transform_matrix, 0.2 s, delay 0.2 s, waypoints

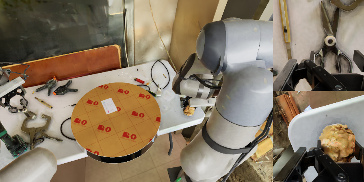R 377 -428 34, 1 0 -100, 11 99 0, 59. L 562 557 60, -10 -10 -99, -72 69 0, 74. Camera -187 -10 865, 67 -12 -73, -17 -99 0
right matrix: -0.994 0.108 0.006 0.377 0.108 0.994 0.004 -0.428 -0.005 0.005 -1.000 0.034; gripper: 0.059
left matrix: -0.683 -0.724 -0.096 0.562 -0.718 0.690 -0.098 0.557 0.137 0.002 -0.991 0.060; gripper: 0.074

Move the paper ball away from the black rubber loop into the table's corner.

right matrix: -0.995 0.096 -0.001 0.378 0.096 0.995 0.005 -0.428 0.001 0.005 -1.000 0.034; gripper: 0.026
left matrix: -0.682 -0.726 -0.094 0.562 -0.719 0.688 -0.099 0.557 0.136 0.000 -0.991 0.058
